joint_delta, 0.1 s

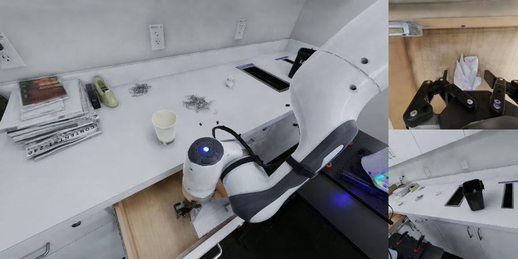R joints 56 60 7 -90 -13 150 74, 592 -307 -138, 0 0 -100, 100 -8 0, 80. Camera 731 -171 448, -44 -56 -70, -82 57 6

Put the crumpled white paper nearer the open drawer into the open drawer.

R498492502495501495499501
